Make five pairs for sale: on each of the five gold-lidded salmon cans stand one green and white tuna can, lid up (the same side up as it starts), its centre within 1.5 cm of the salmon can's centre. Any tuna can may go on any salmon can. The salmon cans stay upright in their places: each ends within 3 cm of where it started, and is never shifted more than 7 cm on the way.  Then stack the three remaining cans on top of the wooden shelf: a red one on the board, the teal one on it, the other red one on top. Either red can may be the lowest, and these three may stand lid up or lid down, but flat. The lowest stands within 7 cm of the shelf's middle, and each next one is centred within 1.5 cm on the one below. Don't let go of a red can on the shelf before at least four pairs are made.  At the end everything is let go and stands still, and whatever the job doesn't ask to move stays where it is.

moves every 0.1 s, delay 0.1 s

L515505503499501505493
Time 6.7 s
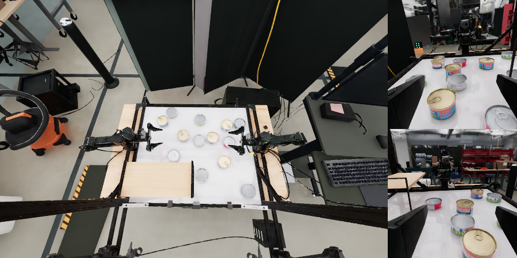C566 R555711327401501513513500599080 L451713332600503507507507400080

L529511505498503510493
L544517508498506521495
L534516506499505519500
L542521508499507526500
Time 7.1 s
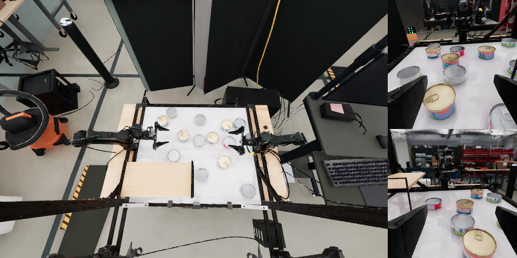C566 R555711327401501513513500599080 L462719334597522502501506400074

L552531509500509538500
L561531511501512544500
L560531511504512543500
L561532512505511541500
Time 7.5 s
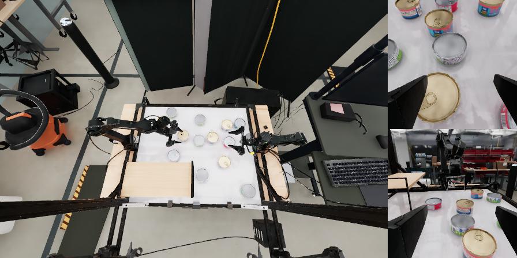C566 R555711327401501513513500599080 L483732337572569491485503401074

L548526509503508529500
L537518507502505517500
L518510503501502507500
L506502501
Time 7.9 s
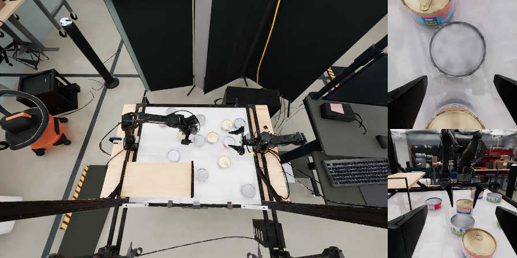C566 R555712327401501513513500599080 L500742340541591489474500403074

hold
hold
hold
L502513499499500500506
L504527500499500500506
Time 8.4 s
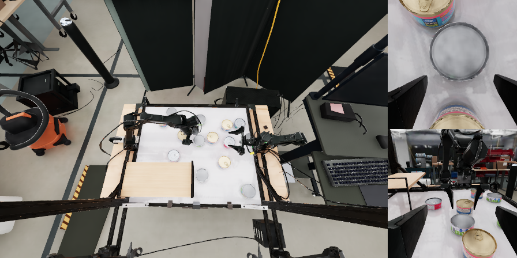C566 R555711327401501513513500599080 L501743340540591489474500403074

L508530498
L512526497
L513514496
L511506497
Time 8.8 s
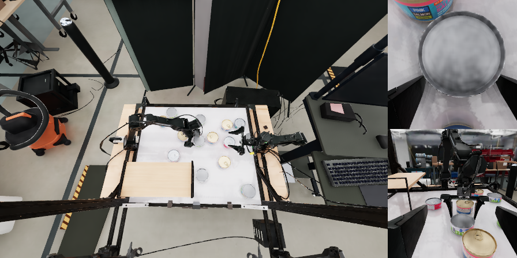C566 R555711327401501513513500599080 L504754339540591488474499404079

L507501499
L503501500
hold
hold
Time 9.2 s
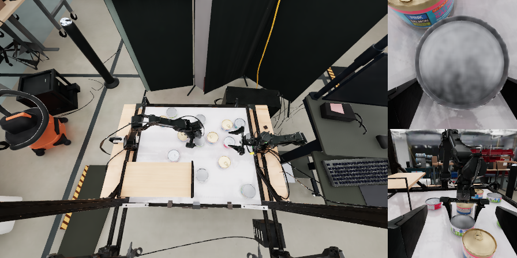C566 R555711327401501513513500599080 L506755339540591489474500404079

hold
hold
L500499500500500500483
L500499500500500500483
L500490500500500500484
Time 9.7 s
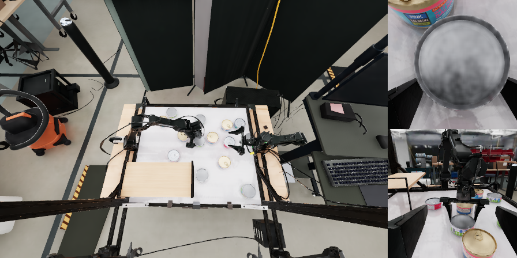C566 R555711327401501513513500599080 L506755339540591489474500404079

L499480500500500500484
L500459500500499499484
L500446500
L517446502500490499490
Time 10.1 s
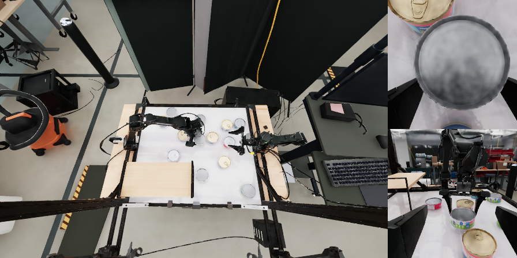C566 R555711327401501513513500599080 L506744339540591489474499403079

L533453506500482499490
L546484508499478499490
L550510509499478500490
L540522507500484500490
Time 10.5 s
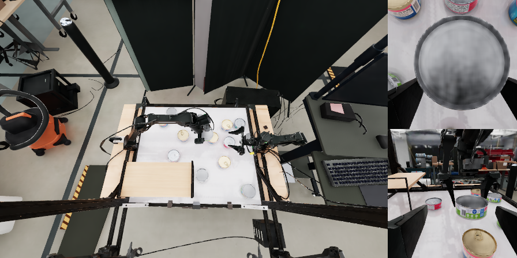C566 R555711327401501513513500599080 L521732341542591499498500400079

L528517505500490500490
L514506502500496499490
L504501501
hold
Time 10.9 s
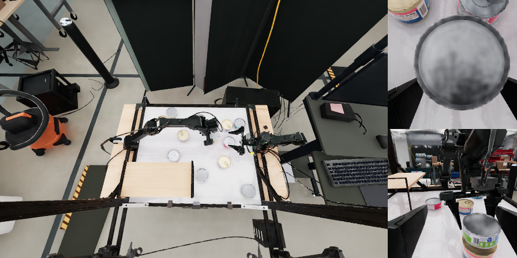C566 R555711327401501513513500599080 L530739342541591504510500401079

L500498501
L501498501
L501498500
hold
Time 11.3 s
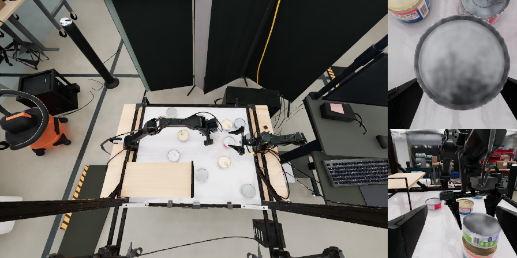C566 R555711327401501513513500599080 L530739342542591504511499401079

hold
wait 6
L501509500
L501517500
L501517500
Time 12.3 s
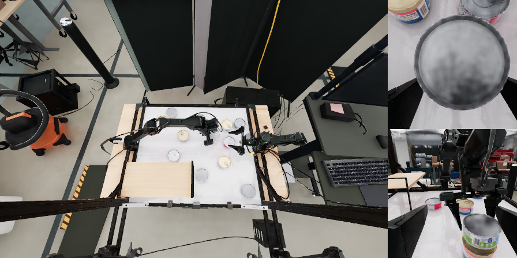C566 R555711327401501513513500599080 L530740342542591504511500401079

L500512500
L500506500
L500502500
hold
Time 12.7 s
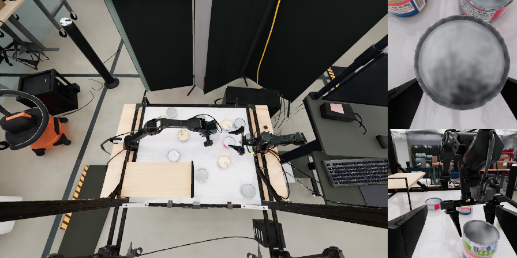C566 R555711327401501513513500599080 L530745342542591504511500401079

hold
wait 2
L500501500500500500514
L500500500
L490496498
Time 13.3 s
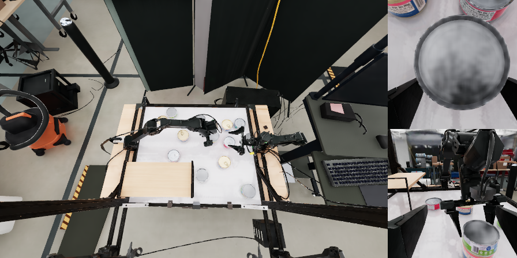C566 R555711327401501513513500599080 L530745342542591504511500401079

L481491497
L474478513
L472466529500498501500
L468478549501495501500
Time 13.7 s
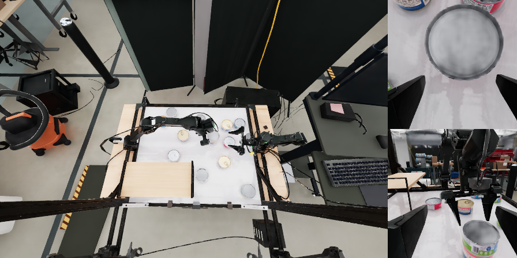C566 R555711327401501513513500599080 L523738345542591505511500401079

L464498559500493501500
L464515562500493500500
L465521561500493500500
L473519547500495500500
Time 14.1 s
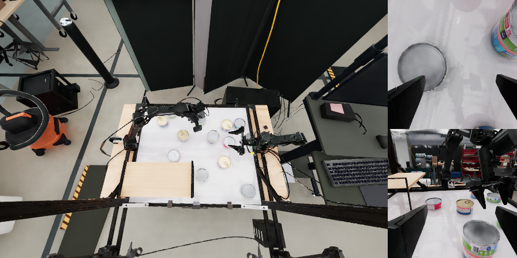C566 R555711327401501513513500599080 L510737369541591509521500402079

L480515534
L491507516
L497503505
hold
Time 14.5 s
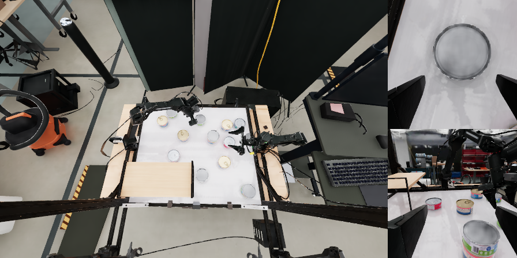C566 R555711327401501513513500599080 L503742381541591510523500403079

hold
hold
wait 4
L503513500
L504528499
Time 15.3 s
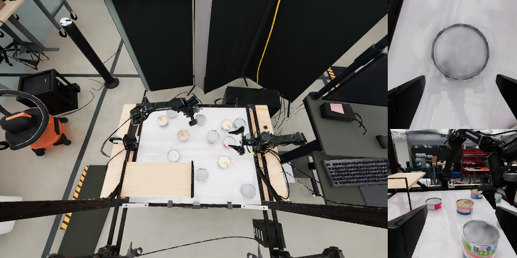C566 R555711327401501513513500599080 L503742380541591510523500403079

L509531499
L513527501
L514514503
L512505503
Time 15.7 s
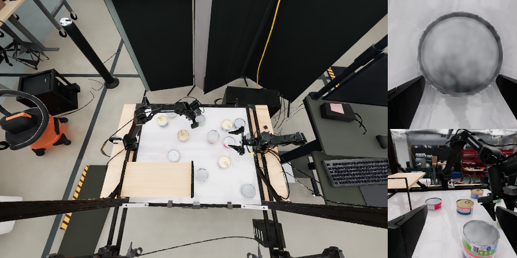C566 R555711327401501513513500599080 L507754380541591509523499403079

L506500502
L502500500
hold
hold
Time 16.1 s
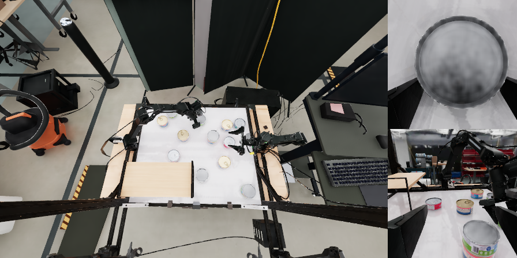C566 R555711327401501513513500599080 L509754381541591509523499403079

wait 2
L500500500500500501483
L500499500500500500483
L497489497500500500484
L494480493500500500484
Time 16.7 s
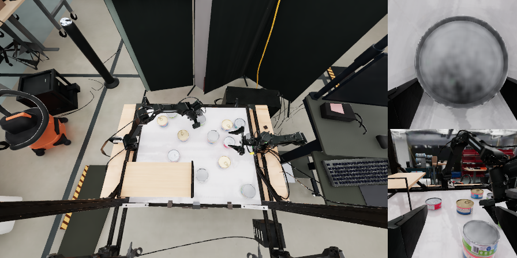C566 R555712327401501513513500599080 L508754380540591509523500403079

L479473477500500500484
L466471463
L457475454500501500490
L456477452
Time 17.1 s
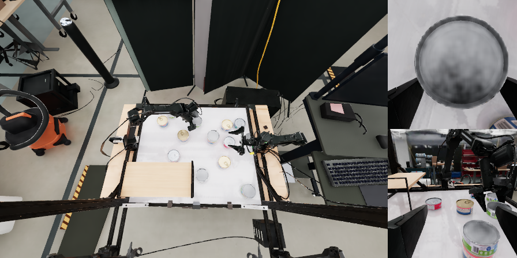C566 R555712327401501513513500599080 L499744370540591509523500403079

L455485452
L456493452500501499490
L465500462
L475500473
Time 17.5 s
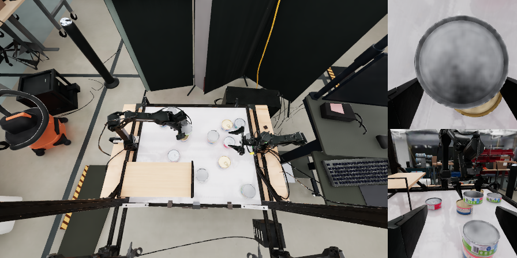C566 R555712327401501513513500599080 L481739351540591508521500402078

L488498488
L497498496
L501498501
hold
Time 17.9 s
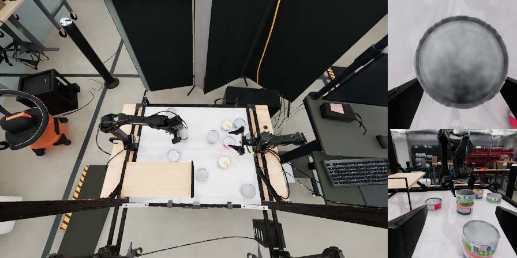C566 R555712327401501513513500599080 L476739346540591509522500402078

hold
L501508500
L502516500
L501517500
L500511500
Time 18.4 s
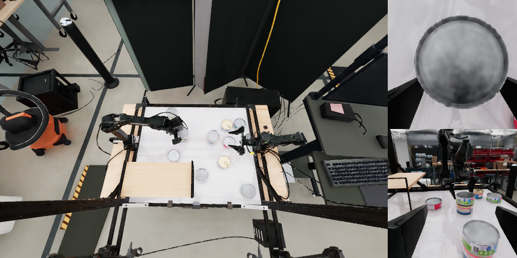C566 R555712327401501513513500599080 L476742346541591509522500402078

L500505500
hold
hold
hold
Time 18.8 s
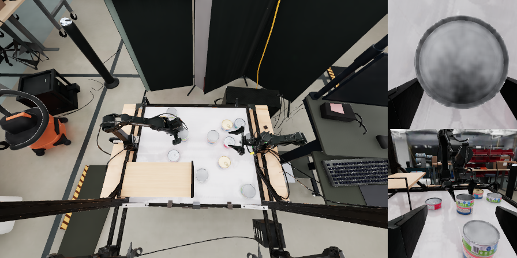C566 R555712327401501513513500599080 L476744346541591509522500402078

L500500500500501500514
hold
L492497498
L484494496
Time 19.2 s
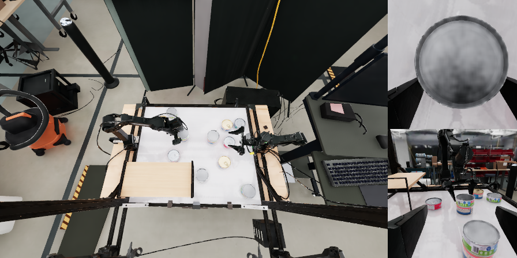C566 R555712327401501513513500599080 L476744346541591509521500402079

L479480507500497501500
L478467518500494502500
L476472540499483502500
L474487553498475503500
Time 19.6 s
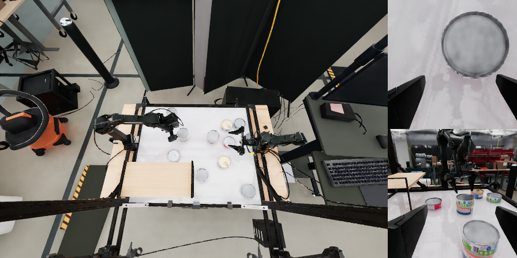C566 R555712327401501513513500599080 L467734353539591512530500405079

L472503561497468504500
L472511560497465505500
L473516558496467504500
L474517556496470503500
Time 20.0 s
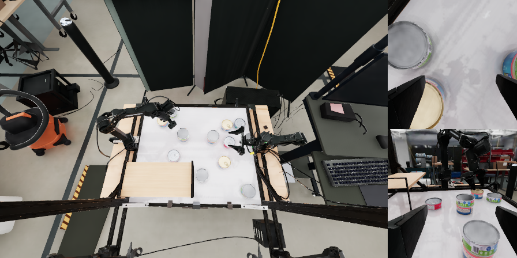C566 R555712327401501513513500599080 L458736375526594523566500425079

L481515543497480502500
L486512531498488501500
L493506515499495501500
L497502504
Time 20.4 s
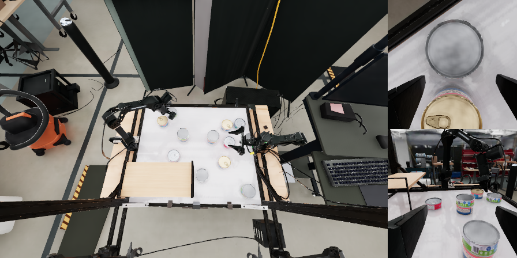C566 R555712327401501513513500599080 L451742391517595525583500444079

hold
hold
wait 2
L501514501
L501527502
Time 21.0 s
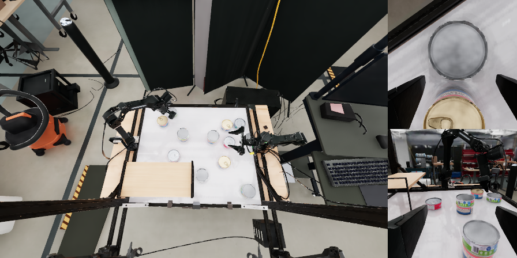C566 R555712327401501513513500599080 L451742391517595525583500444079

L502532505
L505527508
L506516510
L505508509
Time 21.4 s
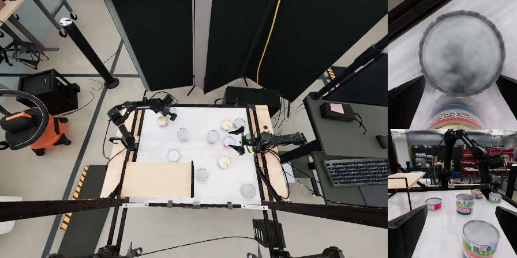C566 R555712327401501513513500599080 L452753393517595525583500445079

L504502505
hold
hold
hold
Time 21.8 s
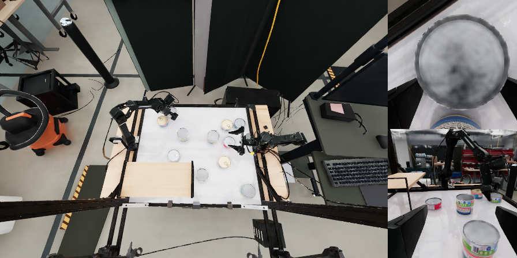C566 R555712327401501513513500599080 L453754395517595525583500444079

L500500500500500500483
L500499500500500500483
L498485498500500500484
L497471497500500500484
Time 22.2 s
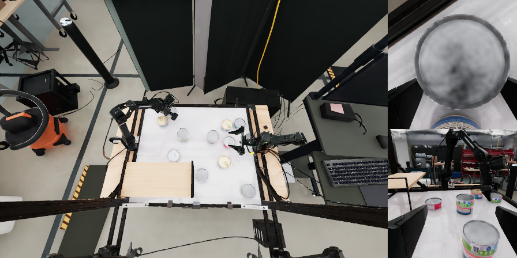C566 R555712327401501513513500599080 L453754395516595525583500444079

L493448490501505499484
L487434483501510500490
L472461465500513500490
L461495451500514500490
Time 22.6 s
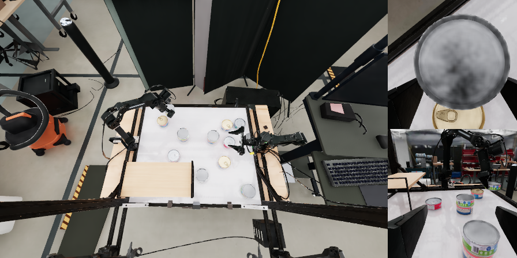C566 R555712327401501513513500599080 L449734390519595524578500437078

L465518455500510501490
L476517468501506500490
L488510485
L496503495
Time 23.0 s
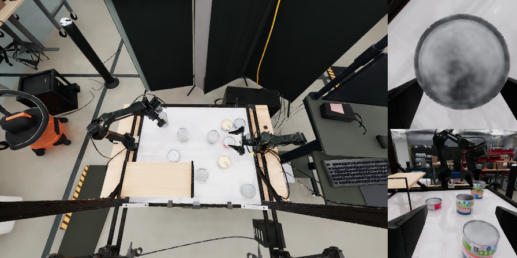C566 R555712327401501513513500599080 L437738374521595521570500428078

hold
hold
hold
L500508501
L501517501
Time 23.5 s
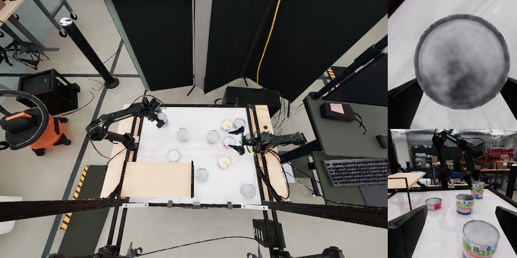C566 R555712327401501513513500599080 L436739373522595521570500428078

L500518500
L500512500
L500506500
hold
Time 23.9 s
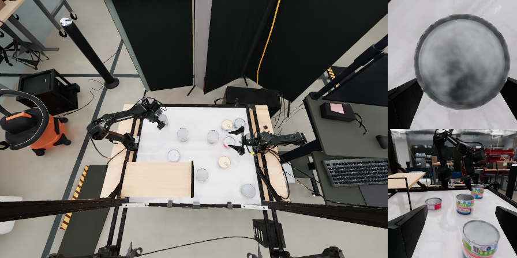C566 R555712327401501513513500599080 L436744374522595522570500428078

hold
hold
R492507487500498495500 L500500500499500500514
R483514474499496490500 L500500499
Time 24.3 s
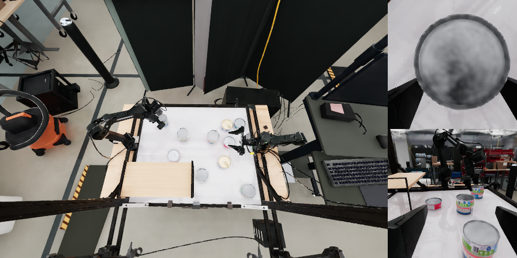C566 R554712326401503512512499599080 L436744374522595522570500428078

R473521457498492479500 L494497494
R466528446498488470500 L488494488
R463532440500484462500 L487477478501503499500
R463537441503483457500 L490461472503506497500
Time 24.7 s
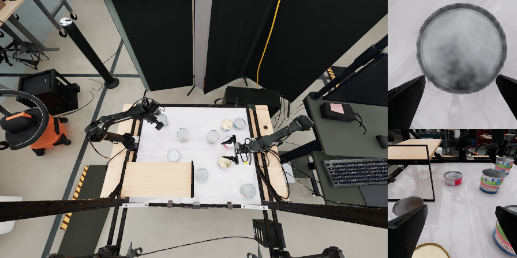C566 R540724306410543497496499600080 L433740370523595522569500428079

R464534440504484460500 L494456462507514492500
R464534440506486464500 L496460454510521487500
R472527454505491475500 L497471461508518489500
R479519466504494484500 L497479471505511493500
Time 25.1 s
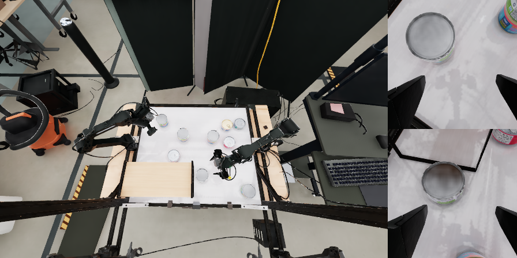C566 R528737285440579487477499597080 L431726355539589524553500415079

R489510483502497493500 L498489487502504497500
R496502494 L499496496
hold
hold
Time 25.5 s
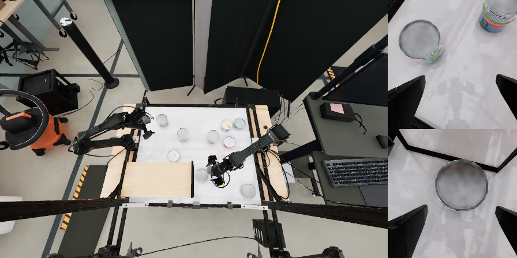C566 R524741279449585487473499596080 L430722350544587524548500412079

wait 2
R497513500
R494528500
R489531499
R486527498
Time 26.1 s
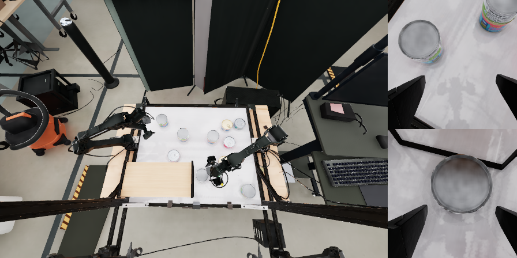C566 R522747279449585487474499596080 L430722350544587524547500412079

R486515497
R488507496
R493501498
R497501500
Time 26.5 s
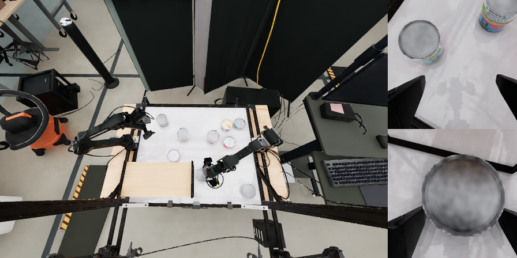C566 R518753278449585487473499596080 L430722350544587524547500412079

hold
hold
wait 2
R500500500500501500482
R501499500500501500482
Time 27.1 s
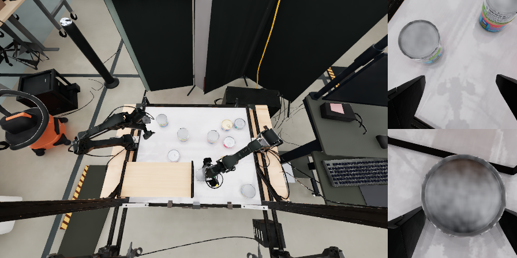C566 R517753278449585487473499596080 L430722350544587524547500412079

R503489501500500500484
R506480503500500500484
R523471512500498501484
R539468521500497501490
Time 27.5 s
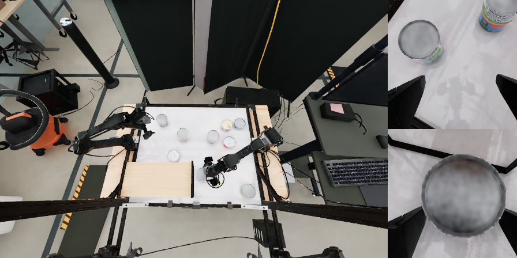C566 R520748280449585487474499597080 L430722350544587524547500412079

R550472527500495500490
R553476529500494500490
R554487530500494500490
R555496530500494500490
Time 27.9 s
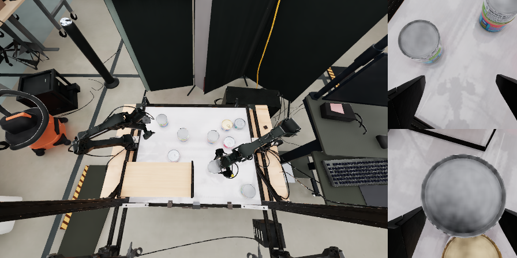C566 R539737290450585484467499595080 L430722350544587524547500412079

R543501523500496500490
R531500517
R515499507
R505499503
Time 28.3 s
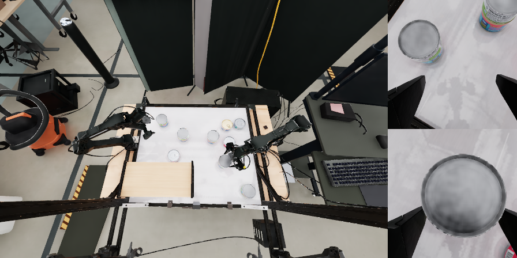C566 R555737299451585482463499593080 L430722350544587524547500412079

R499499500
hold
hold
hold
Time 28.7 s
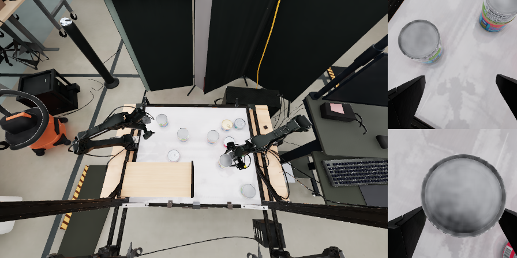C566 R556737299451585482463499593080 L430722350544587524547500412079

hold
R500507499
R500516499
R501517500
R500512500
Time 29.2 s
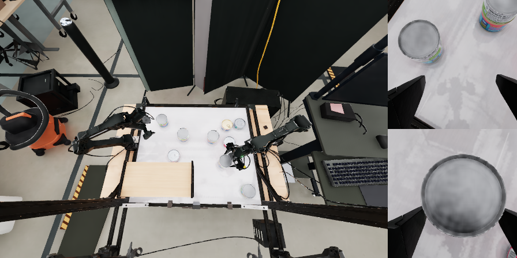C566 R556741299451585481463499593080 L430722350544587524547500412079

R500505500
hold
hold
hold
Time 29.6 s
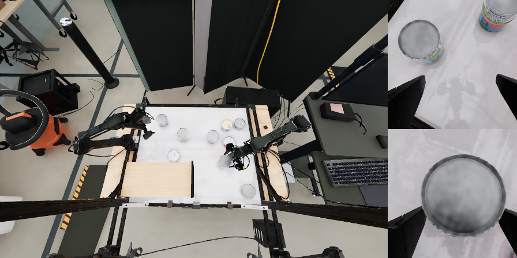C566 R556743299451585481463499593080 L430722350544587524547500412079

R500499500500499500514
hold
R508494504
R517490507
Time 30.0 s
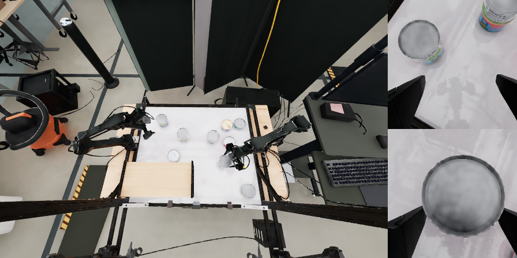C566 R556742299451585481462499593080 L430722350544587524547500412079

R521474495500489500500
R520459482500478500500
R518465470500464500500
R517481465500456500500
